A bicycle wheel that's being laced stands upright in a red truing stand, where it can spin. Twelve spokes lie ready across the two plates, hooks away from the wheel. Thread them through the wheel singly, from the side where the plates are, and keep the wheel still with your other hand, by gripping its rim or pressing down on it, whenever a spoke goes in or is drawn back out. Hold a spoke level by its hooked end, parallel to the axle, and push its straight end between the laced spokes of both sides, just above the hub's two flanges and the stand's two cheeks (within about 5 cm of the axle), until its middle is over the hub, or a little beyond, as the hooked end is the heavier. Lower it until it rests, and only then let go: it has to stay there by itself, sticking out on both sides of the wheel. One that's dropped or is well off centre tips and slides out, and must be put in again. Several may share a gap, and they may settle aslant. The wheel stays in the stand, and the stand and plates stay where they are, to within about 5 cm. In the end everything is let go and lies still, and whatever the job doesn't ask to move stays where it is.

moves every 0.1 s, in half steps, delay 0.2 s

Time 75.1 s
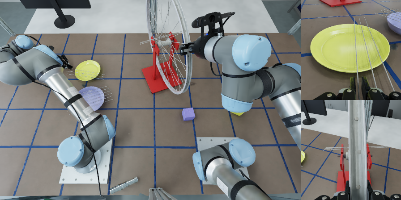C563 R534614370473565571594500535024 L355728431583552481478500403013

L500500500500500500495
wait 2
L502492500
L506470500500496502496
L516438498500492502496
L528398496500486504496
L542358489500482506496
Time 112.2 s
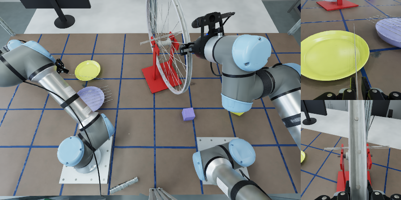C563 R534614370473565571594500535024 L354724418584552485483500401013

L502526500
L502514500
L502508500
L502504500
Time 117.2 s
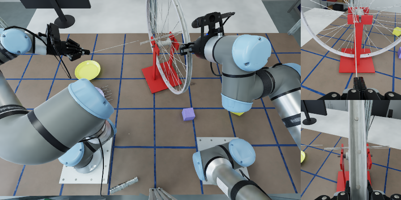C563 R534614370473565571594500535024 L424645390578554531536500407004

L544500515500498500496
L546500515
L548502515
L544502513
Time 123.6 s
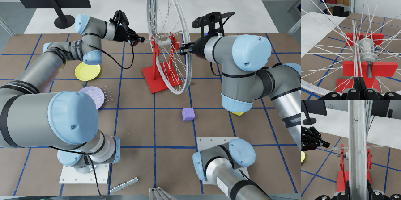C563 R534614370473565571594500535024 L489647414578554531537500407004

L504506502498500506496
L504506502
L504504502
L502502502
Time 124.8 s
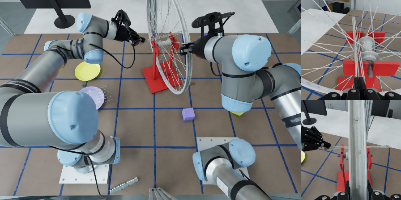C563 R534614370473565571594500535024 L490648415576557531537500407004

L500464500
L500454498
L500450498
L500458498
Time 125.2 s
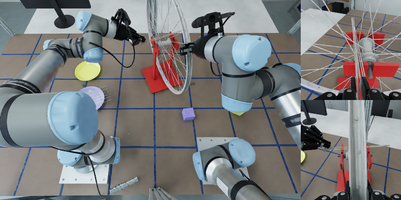C563 R534614370473565571594500535024 L490646415576557530537500407013

L500468498
L500480498
L500488500
L500492500
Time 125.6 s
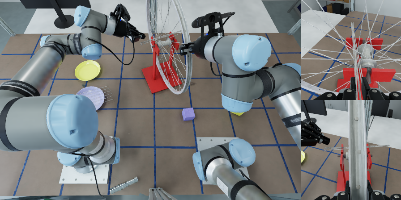C563 R534614370473565571594500535024 L490641415576557530537500407013

L500494500
L500494500
hold
hold
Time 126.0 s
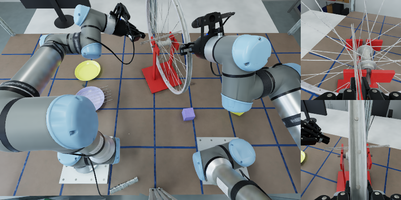C563 R534614370473565571594500535024 L490641415576557531537500407013

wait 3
L494506502
L476518510500500502500
L446538523500498506500
L409566537498496510500
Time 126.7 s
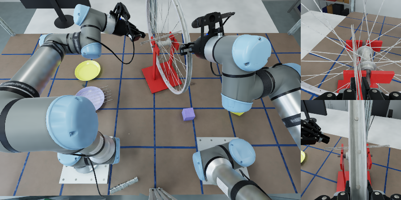C563 R534614370473565571594500535024 L490640415576557531537500407013

L369594546496494514500
L331618553494494518500
L297638549494494520500
L335614536494496516500
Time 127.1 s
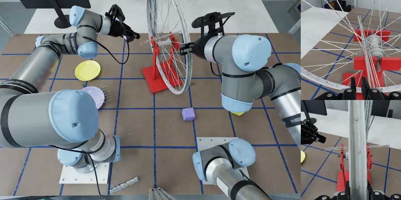C563 R534614370473565571594500535024 L475650420572561532539502408013

L312624525494496516500
L290636511492496514500
L328612505492498510500
L302628489490498510500
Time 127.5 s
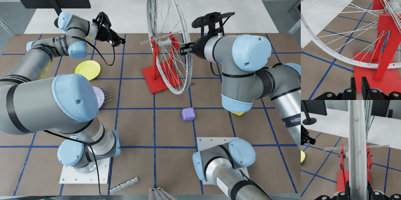C563 R534614370473565571594500535024 L456662424568566532541503409013

L282638469490500510500
L324612471492500508500
L301624449492502506500
L291630427492504502500
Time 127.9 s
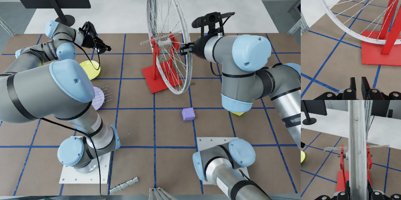C563 R534614370473565571594500535024 L429679423564571530541501409013

L333606436492504500500
L323614415494504496500
L322614393494506492500
L314618369496506490500
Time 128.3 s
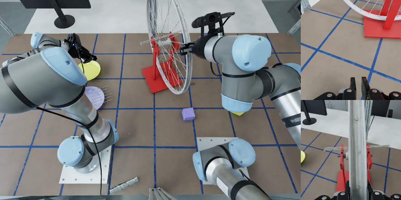C563 R534614370473565571594500535024 L409691416564572527540499408013

L356594390498504490500
L364588378500504488500
L378582372504504484500
L382578360508504482500
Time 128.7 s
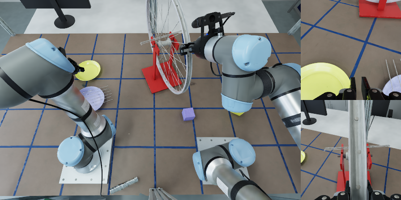C563 R534614370473565571594500535024 L387705401567570525538496408013

L392572356510504480500
L408562359512504478500
L426552371514504480500
L442540389514502482500
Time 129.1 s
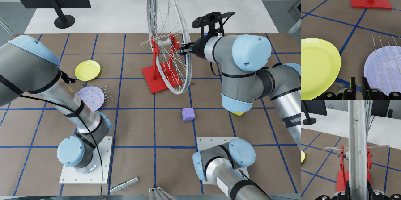C563 R534614370473565571594500535024 L374712387572565526536497407013

L459530411512502484500
L473520434510500488500
L485514456506500492500
L494508474504500494500
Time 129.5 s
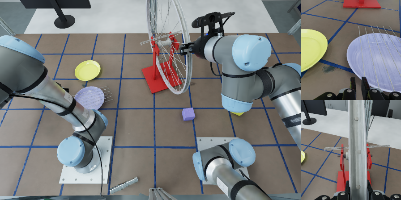C563 R534614370473565571594500535024 L367717374577558528535499406013

L498506486
L500504492
L502504496
L502504496
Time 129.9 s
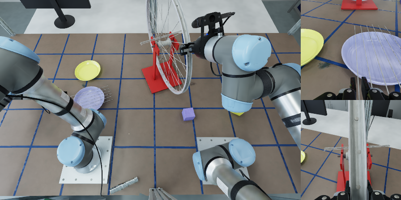C563 R534614370473565571594500535024 L366717371578556529535500406013

L502502498
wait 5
L500516500
L500542500
L500556500
L500550500
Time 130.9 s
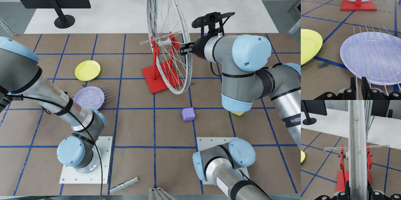C563 R534614370473565571594500535024 L366719371578555529535500406013

L500536500
L500520500
L500510500
L500504500
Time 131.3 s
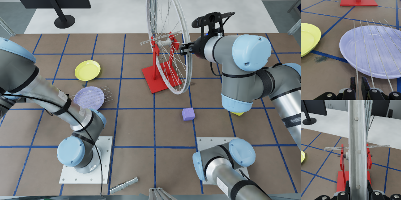C563 R534614370473565571594500535024 L366724371578555529535500406013

hold
hold
hold
L500496502
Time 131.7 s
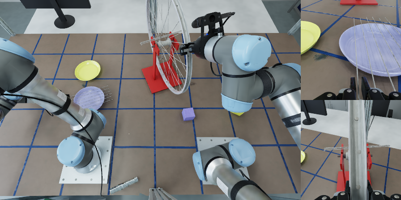C563 R534614370473565571594500535024 L367725371578555529535500406013

hold
hold
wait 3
L500500500500500502487
L500502500500500500487
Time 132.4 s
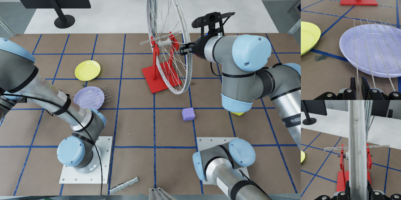C563 R534614370473565571594500535024 L366725371578555529535500406013

L500502500500500500487
hold
L502502500500500500495
L502502500500500500495
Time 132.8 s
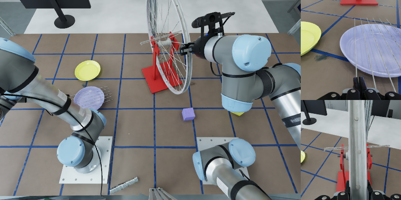C563 R534614370473565571594500535024 L366725371578555529535500406004

L502502500500500500495
L506490506
L522458524498500502495
L551412547
L587356573496498504495
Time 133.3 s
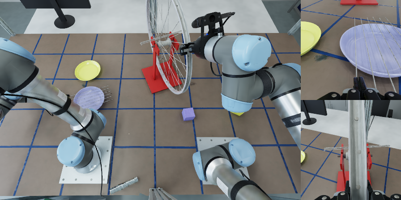C563 R534614370473565571594500535024 L367724371578555529535500406004

L631302592498496504495
L613332576
L651302576
L691278563
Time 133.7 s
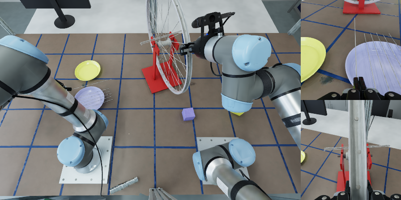C563 R534614370473565571594500535024 L380705381577557529536499407004

L661320546
L698296531
L650350516
L684330501502500498495
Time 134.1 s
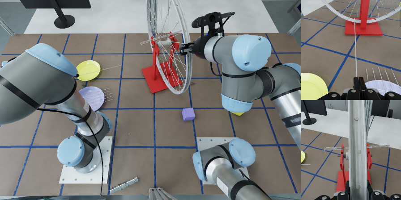C563 R534614370473565571594500535024 L400681388576557530537499407004

L706322481504500496495
L668356480
L676356465504500494496
L659374458502502494496
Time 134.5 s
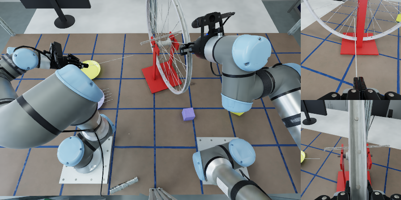C563 R534614370473565571594500535024 L420664388577556530537500407004

L633396460
L594426469
L558454479
L530474488
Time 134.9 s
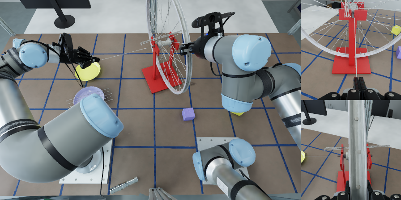C563 R534614370473565571594500535024 L437650383578554530536499407004

L516486494
L508492496
L504494498
L502496500
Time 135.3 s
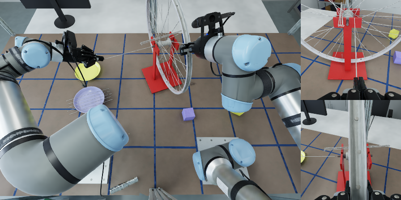C563 R534614370473565571594500535024 L441648382579554530536499407004

hold
hold
hold
hold
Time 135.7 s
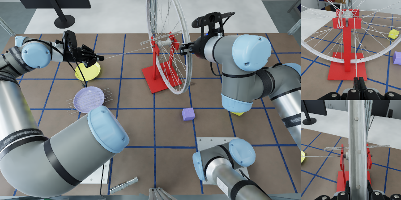C563 R534614370473565571594500535024 L441647382578554530536500407004

hold
L510502504
L520502508
L532502512
L540502513
L544502515
L546502515
L546502515
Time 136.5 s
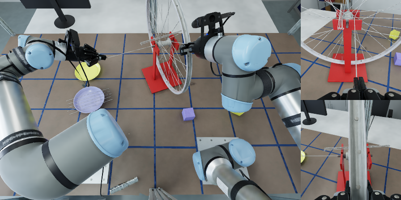C563 R534614370473565571594500535024 L446647384578554530536500407004

L538502513
L540502513
L540502513
L542502513
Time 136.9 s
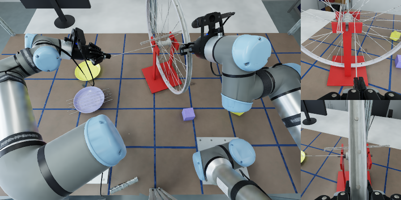C563 R534614370473565571594500535024 L451647386578554530536500407004

L544502515
L546502515
L546502515
L548504515
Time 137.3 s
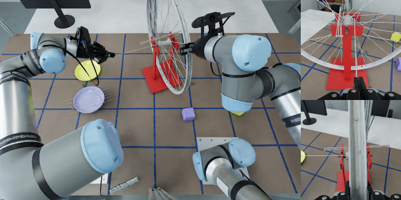C563 R534614370473565571594500535024 L455647387578554530536500407004

L540504513
L540504513
L540502513
L542502515
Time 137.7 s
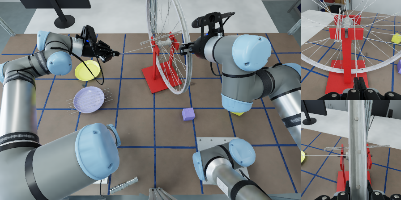C563 R534614370473565571594500535024 L461647389578554530536500407004

L544502515
L546504515
L546504515
L546504515500498500496
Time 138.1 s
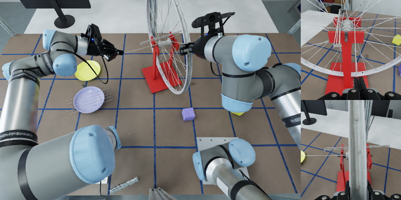C563 R534614370473565571594500535024 L466647391578554530536500407004

L538504513
L538504513
L540504513
L542504513
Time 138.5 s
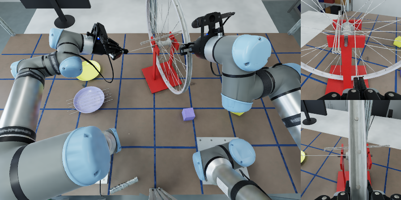C563 R534614370473565571594500535024 L471647393578554531537500407004

L544504515
L546504515
L546504515
L546502515
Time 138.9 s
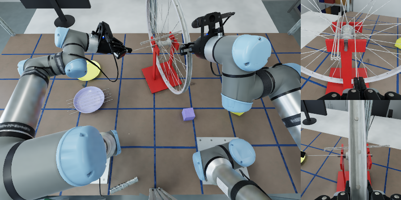C563 R534614370473565571594500535024 L476647395578554531537500407004

L538502513
L538500513
L538502513
L538502515
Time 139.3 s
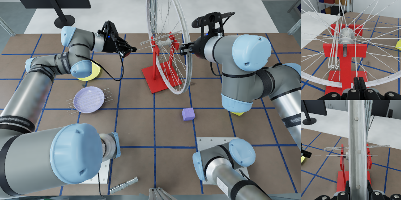C563 R534614370473565571594500535024 L481647397578554531537500407004

L538502515
L536502513
L534502513
L530502512
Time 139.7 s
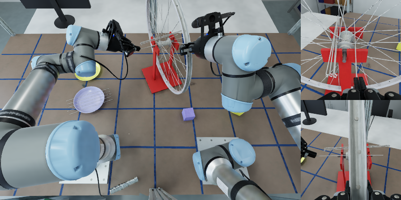C563 R534614370473565571594500535024 L486647398578554531537500407004

L528502512
L524500510
L522500510
L520500508
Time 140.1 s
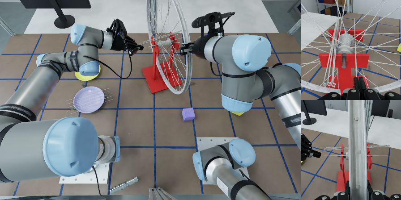C563 R534614370473565571594500535024 L489647400578554531537500407004

L516502506
L514502506
L512504508
L512504508
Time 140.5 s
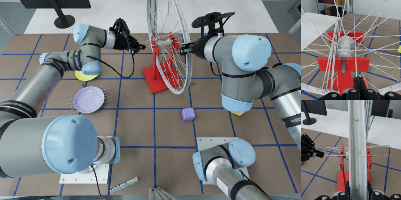C563 R534614370473565571594500535024 L492647401578554531537500407004

L510504508
L510504506
L508504506
L508502506
